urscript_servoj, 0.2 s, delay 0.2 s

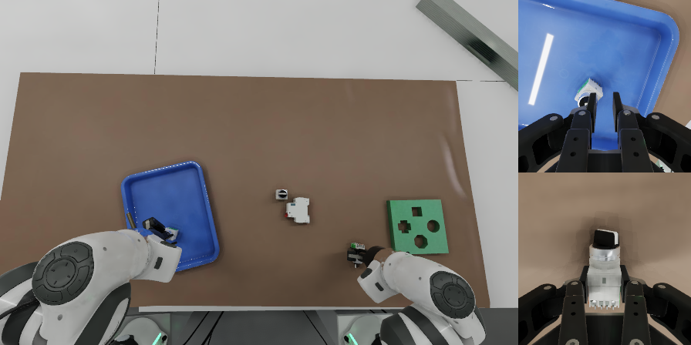R joints 37 -28 -28 -167 -20 141 -146, 321 -324 21, 0 0 -100, 9 100 0, 33. L joints -15 -23 -12 -146 -7 122 44, 368 237 117, -3 -1 -100, -90 -44 4, 20. Camera 461 8 751, 15 -2 -99, 0 -100 2
servoj([0.6541, -0.4852, -0.4903, -2.9117, -0.3561, 2.4579, -2.5433]) # right
rq_move(158) # right
servoj([-0.2680, -0.3982, -0.2171, -2.5411, -0.1147, 2.1334, 0.7647]) # left
rq_move(197) # left

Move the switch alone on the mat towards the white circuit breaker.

servoj([0.6770, -0.5153, -0.5028, -2.8458, -0.3527, 2.3605, -2.4093]) # right
rq_move(255) # right
servoj([-0.2500, -0.4583, -0.2068, -2.6397, -0.1037, 2.1982, 0.7604]) # left
